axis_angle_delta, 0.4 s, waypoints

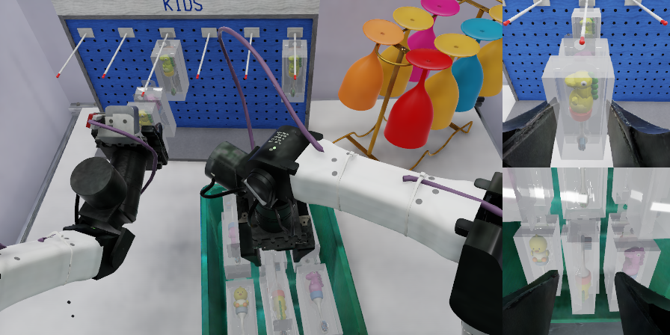R 204 -13 144, 22 0 -98, 11 -99 3, 54. L 405 225 251, 98 -3 20, -3 -100 0, 48. Camera -122 -4 751, 65 5 -76, 2 -100 -4

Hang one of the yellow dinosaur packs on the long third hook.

right position: 0.0 0.1 -4.1; rotation: 0.85 -0.36 -0.39 1.1; gripper: 5.4
left position: 0.3 -0.1 0.0; rotation: 0.36 0.03 -0.93 0.3; gripper: 3.5
